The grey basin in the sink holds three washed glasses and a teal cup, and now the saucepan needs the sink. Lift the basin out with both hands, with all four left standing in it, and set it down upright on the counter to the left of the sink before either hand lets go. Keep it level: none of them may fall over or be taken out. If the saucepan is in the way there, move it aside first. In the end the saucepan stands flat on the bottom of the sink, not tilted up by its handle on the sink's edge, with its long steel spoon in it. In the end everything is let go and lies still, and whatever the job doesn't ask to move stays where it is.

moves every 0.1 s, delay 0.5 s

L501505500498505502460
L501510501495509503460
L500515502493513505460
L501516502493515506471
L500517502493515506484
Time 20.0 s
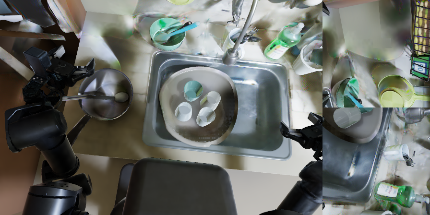C575 R625686291478557579596500527107e587680188 L442655340539527588591498460107e433683230

L500518502492515506492
L500517502492515506500
L500517502493515506500
L501517502493515506500
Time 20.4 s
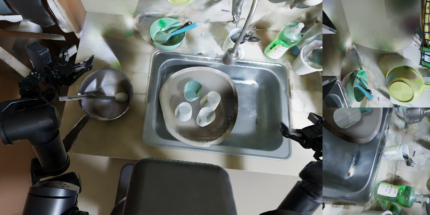C575 R625686291478557579596500527107e587680188 L444659340551535579584499446063e425680232

L500518502492515506500e472476514
L500517502492516506500e475475516
L499517502492515507500
L501517502492515506500
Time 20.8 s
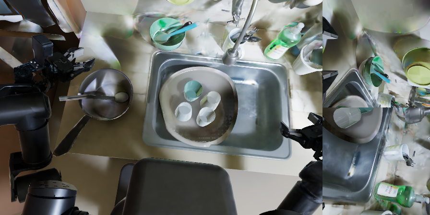C575 R625686291478557579596500527107e587680188 L444666340563547562570499429051e412673235

L501516502493516506500
L500516503493515506500
L500516503493515506500
L501516503492515506500
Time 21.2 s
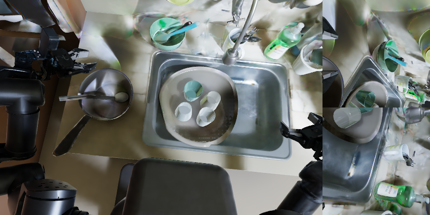C575 R625686291478557579596500527107e587680188 L445673340570558541553496415051e402664241

L500515503493514506500
L500508503496509504500
L500507503497507503500
L500508502496508503500e500486515
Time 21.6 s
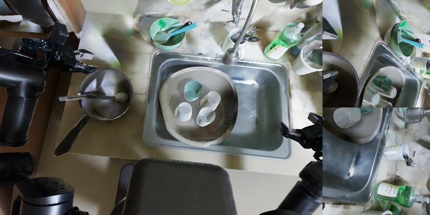C575 R625686291478557579596500527107e587680188 L445680340572567518533490406051e398657249

L501509502496508503500e500484516
L498506502497506503500
L500505501497506503500
L500505502497506503500
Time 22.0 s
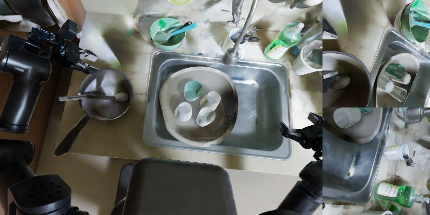C575 R625686291478557579596500527107e587680188 L445685341569573500518484403051e400652257

L501505502497507502500
L501505502498505502500e501488511
L501503501e497489506
L497500501
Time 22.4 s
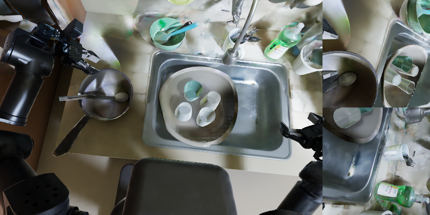C575 R625686291478557579596500527107e587680188 L445689341565575489508479403051e400648262

hold
hold
hold
L507509498
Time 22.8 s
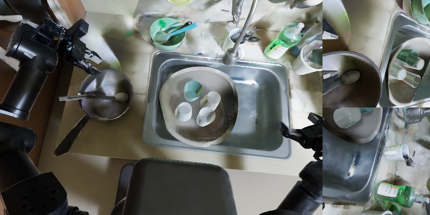C575 R625686291478557579596500527107e587680188 L446691341562576482501476403051e403646266

L515518496
L519523493
L517520493
L513516494e500501499
L510513495e499499500
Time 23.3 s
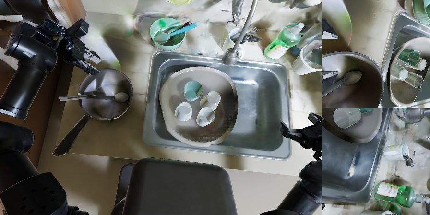C575 R625686291478557579596500527107e587680188 L446691341561577482502476403051e402645266

L504507498
L504505499
L505506499
L505507498
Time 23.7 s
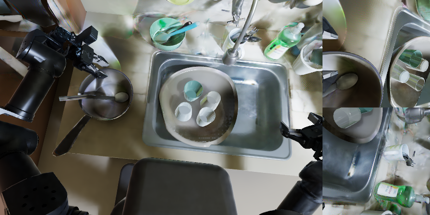C575 R625686291478557579596500527107e587680188 L452698339562576482502476403051e404648266

L505507498
L505506498
L505507498
L505506498
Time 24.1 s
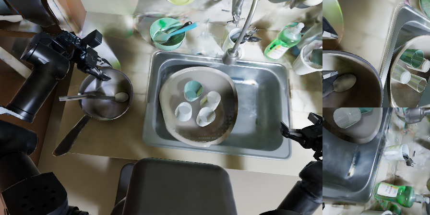C575 R625686291478557579596500527107e587680188 L454701339562577482502476403051e404648266

L503504498e498497500
L501502499e497496500
hold
hold
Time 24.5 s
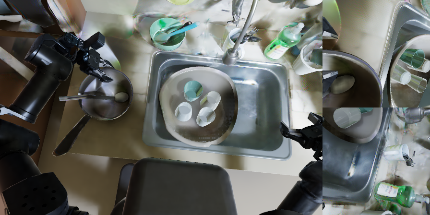C575 R625686291478557579596500527107e587680188 L456703338562577482501476403051e404648266

hold
hold
L500500500500500500460
L500501500500500500460
